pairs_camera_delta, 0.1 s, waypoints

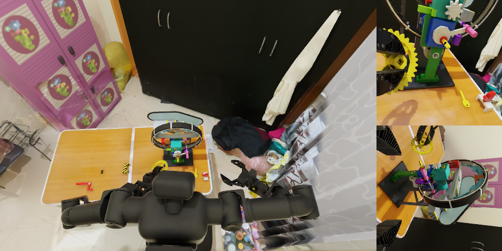R 219 251 1251, -74 -41 54, 65 -64 41, 105. L -184 295 1375, 42 -35 84, 3 93 37, 24. Camera 1521, 2 -52 -85

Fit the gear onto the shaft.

R: position x=-1 y=+0 z=+0 grip=-1 | L: position x=+29 y=+0 z=-8 rotation rx=-0.7 ry=-3.6 rz=+13.4 grip=-24
